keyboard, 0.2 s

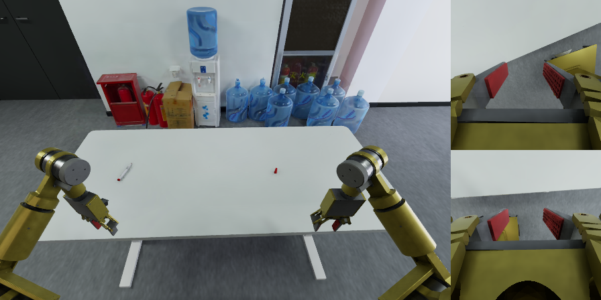R 355 712 368, 0 100 1, 100 0 0, 58. L -417 722 366, 1 100 1, 94 0 -34, 59. Base. Camera 827, 0 68 73, 100 0 0

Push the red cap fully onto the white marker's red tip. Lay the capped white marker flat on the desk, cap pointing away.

R> z2 B 10 2 0.0
